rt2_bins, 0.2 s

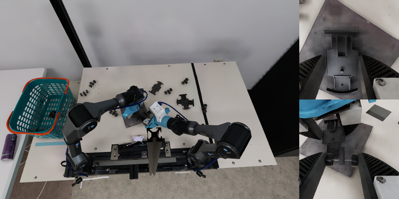R 222 -51 211, 55 57 -61, 67 -74 -9, 50. L 264 30 173, 14 14 -98, 74 -67 1, 49. Camera -172 -49 1061, 50 -2 -86, -5 -100 -1

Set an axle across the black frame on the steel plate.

0 137 148 120 125 119 134 147 128 128 128 128 128 128 159
